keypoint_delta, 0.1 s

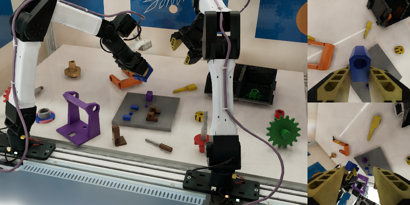R 94 583 1275, -43 87 25, 55 47 -69, 62. L -46 646 1261, 53 81 26, 65 -20 -73, 30. Camera 756, 0 52 85, 100 0 0

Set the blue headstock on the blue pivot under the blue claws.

R504519510491496489464486477 L513519509503485530548468492
